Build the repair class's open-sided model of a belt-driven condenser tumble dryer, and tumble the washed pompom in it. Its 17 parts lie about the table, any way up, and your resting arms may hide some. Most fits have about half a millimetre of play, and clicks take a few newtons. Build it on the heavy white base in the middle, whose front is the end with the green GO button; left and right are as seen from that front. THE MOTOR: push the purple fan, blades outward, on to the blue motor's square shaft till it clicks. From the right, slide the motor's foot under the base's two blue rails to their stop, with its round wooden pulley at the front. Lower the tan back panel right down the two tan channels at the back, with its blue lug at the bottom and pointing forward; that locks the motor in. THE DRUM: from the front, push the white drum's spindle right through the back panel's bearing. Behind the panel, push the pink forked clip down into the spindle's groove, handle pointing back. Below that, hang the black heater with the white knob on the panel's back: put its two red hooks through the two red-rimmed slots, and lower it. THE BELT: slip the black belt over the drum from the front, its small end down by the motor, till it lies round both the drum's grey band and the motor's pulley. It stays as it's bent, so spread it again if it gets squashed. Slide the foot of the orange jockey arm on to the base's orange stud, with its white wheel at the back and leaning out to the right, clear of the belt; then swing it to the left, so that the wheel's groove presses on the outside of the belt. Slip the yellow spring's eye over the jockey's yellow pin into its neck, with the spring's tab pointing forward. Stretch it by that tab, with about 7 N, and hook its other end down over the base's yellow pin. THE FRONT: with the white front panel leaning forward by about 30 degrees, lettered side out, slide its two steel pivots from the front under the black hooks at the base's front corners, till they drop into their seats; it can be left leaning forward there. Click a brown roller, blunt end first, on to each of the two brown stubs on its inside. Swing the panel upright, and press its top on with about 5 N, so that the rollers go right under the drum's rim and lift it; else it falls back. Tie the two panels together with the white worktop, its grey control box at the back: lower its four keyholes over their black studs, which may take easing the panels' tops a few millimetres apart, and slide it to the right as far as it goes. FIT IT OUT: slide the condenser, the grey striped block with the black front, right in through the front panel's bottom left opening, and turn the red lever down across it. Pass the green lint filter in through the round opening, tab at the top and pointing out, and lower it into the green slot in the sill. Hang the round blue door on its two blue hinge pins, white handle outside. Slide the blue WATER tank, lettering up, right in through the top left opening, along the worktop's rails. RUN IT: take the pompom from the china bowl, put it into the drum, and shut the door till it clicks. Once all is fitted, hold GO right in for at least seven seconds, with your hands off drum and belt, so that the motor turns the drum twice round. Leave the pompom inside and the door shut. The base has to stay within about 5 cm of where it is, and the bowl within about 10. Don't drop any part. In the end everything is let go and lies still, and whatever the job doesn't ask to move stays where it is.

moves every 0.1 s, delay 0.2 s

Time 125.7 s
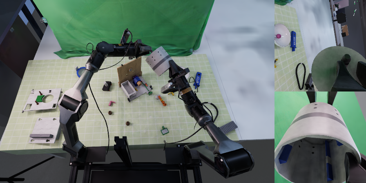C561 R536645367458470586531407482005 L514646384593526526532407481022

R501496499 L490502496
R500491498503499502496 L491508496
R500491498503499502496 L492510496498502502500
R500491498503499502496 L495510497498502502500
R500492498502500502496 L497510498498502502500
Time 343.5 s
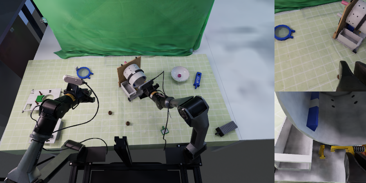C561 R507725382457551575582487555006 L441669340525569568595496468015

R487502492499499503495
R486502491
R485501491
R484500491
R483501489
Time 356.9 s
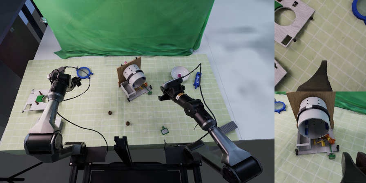C561 R535682354461554574590504544014 L405695358476591533577497564067

R545482481499517502500 L474515499494483502500
R533487489501513502500 L470517497494481503500
R521491497502509502500 L467520496494479504500
R512492502503506502500 L463522495494477504500
R510492503503505502500 L462522494494476505500
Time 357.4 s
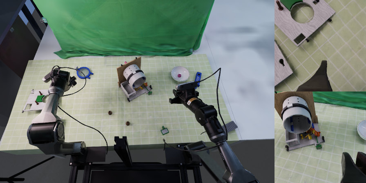C561 R547678346472557577595506531014 L395701359467592521560503580067

R509492503503505502500 L462522492494476505500
R509492504504504502500 L462521491494476506500
R507493503503503502500 L461521488494476506500
R504495503503502501500 L461521487494476507500
R500496502 L464520486494477507500
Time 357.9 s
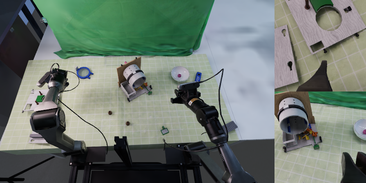C561 R550677347474556578596506527014 L380710358458591504531511594067

R500498501 L469518486495480506500
L474514487496483506500
L482509490497489504500
L485507491497491504500
L486506490496492504500
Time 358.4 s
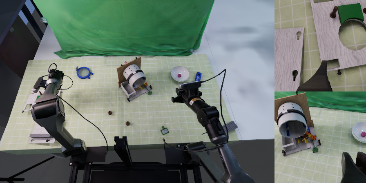C561 R550675347474554580596506527014 L369717354453587489506516599067

L487507490496492504500
L488506490496492503500
L489505491497493503500
L490505491497494503500
L490505491497494503500
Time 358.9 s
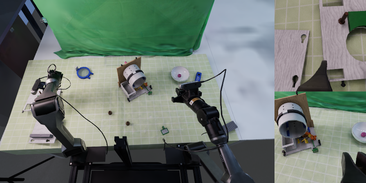C561 R550675347474554580596506526014 L365720353452586483497518598067

L490505491497494503500
L492504493497495502500
L494502494497497502500
L496501495497498501500
L497500494497498501500
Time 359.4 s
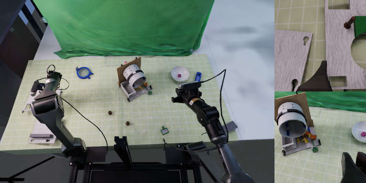C561 R550676347474555580596506526014 L363721352451585480492518598067

L497500494497498501500
L498501494497498501500
L498501496
L498500497
hold
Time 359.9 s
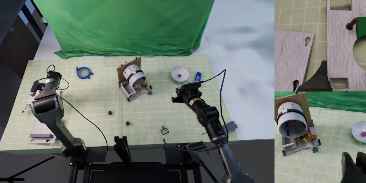C561 R550676347474555580596506526014 L362721351451584478490520598067

hold
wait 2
L496506498
L492512496
L493512497
L494514497
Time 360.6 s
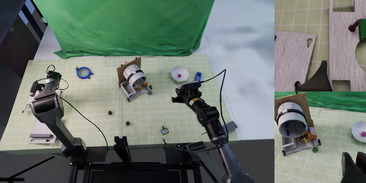C561 R550676347474555580596506526014 L361722349450583477489520597067

L495514498
L495515498
L496513498
L497511498
L497511498
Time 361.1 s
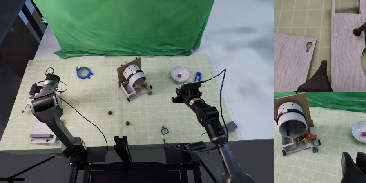C561 R550676347474555580596506526014 L358726348450583476489521597067

L497511498
L497512498
L498510499
L499508499
L501505500
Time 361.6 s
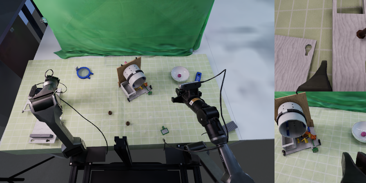C561 R550676347474555580596506526014 L356729347450583477489521597067

L501504500
L502504500
L502504500
L501504500
L501502500
hold
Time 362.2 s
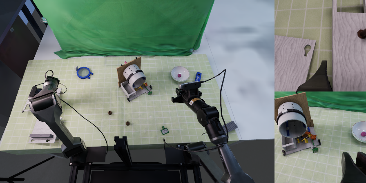C561 R550676347474555580596506526014 L356730347450584477489520597067

hold
hold
L500500500500500500471
L500500500500500500471
L500500500500500500484
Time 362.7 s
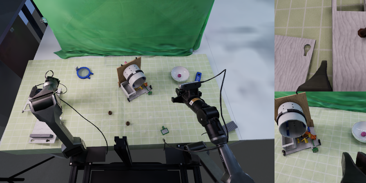C561 R550676347474555580596506526014 L356730347450584477490520597053

L500500500500500500488
L500500500500500500488
L500500500500500500488
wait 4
R492499503498499502500 L501496500
R485499505497498505500 L501493500
R472498508494496510500 L501486500
R463497511492495512500 L501480500
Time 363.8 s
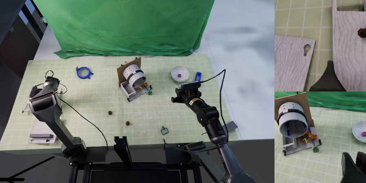C561 R548675347472554579596509527014 L356730347450584477490520597050

R463497511491496512500 L501477500
R461498510490496512504 L507477505503501500490
R459499509490496512500 L514479509505503499490
R459501507489496512500 L517481511505503498490
R458502505489496511500 L527484514506506496490
